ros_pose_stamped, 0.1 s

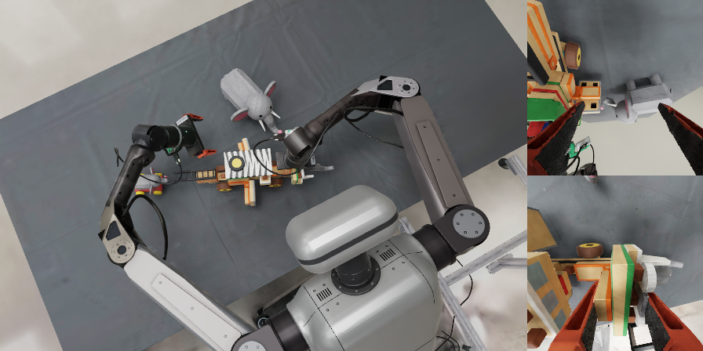R 345 -70 115, 1 -1 -100, -42 -91 0, 47. L 548 108 151, 3 -56 -83, 99 -9 10, 99. Camera 151 139 1281, 18 -10 -98, -49 -87 0
right_pose: {position: {x: 0.3449, y: -0.0703, z: 0.1148}, orientation: {x: 0.977, y: -0.213, z: 0.004, w: 0.003}}
right_gripper: {position: 0.0473}
left_pose: {position: {x: 0.5478, y: 0.1083, z: 0.1508}, orientation: {x: 0.717, y: 0.634, z: -0.182, w: 0.227}}
left_gripper: {position: 0.0985}

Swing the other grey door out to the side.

right_pose: {position: {x: 0.3450, y: -0.0702, z: 0.1149}, orientation: {x: 0.977, y: -0.214, z: 0.004, w: 0.004}}
right_gripper: {position: 0.0341}
left_pose: {position: {x: 0.5415, y: 0.1038, z: 0.1362}, orientation: {x: 0.716, y: 0.643, z: -0.189, w: 0.197}}
left_gripper: {position: 0.0987}
